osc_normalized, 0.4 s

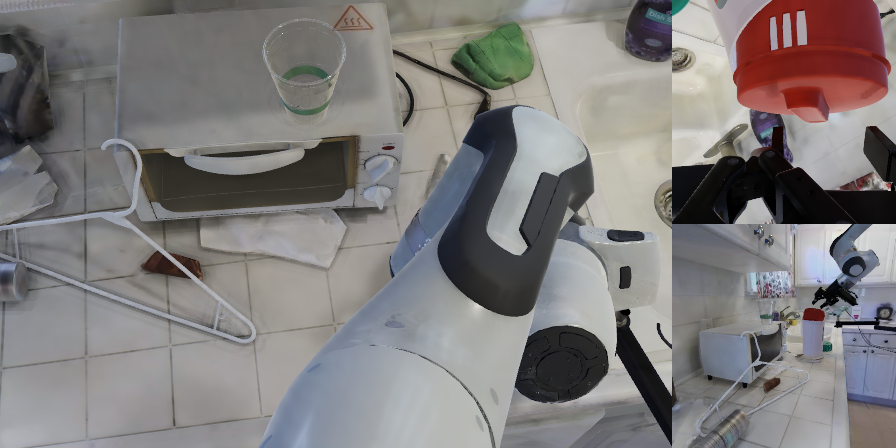R 541 -346 285, 72 -28 -63, 61 69 39, 62. Camera 129 -67 1076, 46 -6 -89, -12 -99 0

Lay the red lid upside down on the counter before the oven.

[0.023, 0.013, -0.057, 0.000, 0.000, 0.000, -0.42]
